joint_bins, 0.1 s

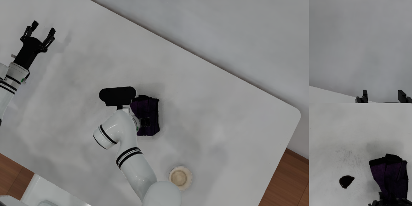R joints 68 100 -148 -65 58 66 38, 405 -108 64, 24 -4 -97, 54 -82 17, 14. L joints -26 -120 136 12 -67 60 -12, 517 290 120, 100 2 -6, 3 -97 22, 62. Camera 289 -219 1219, 16 8 -98, 46 -89 0

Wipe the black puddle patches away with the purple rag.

128 129 128 129 128 127 128 0 128 128 128 128 128 128 128 255
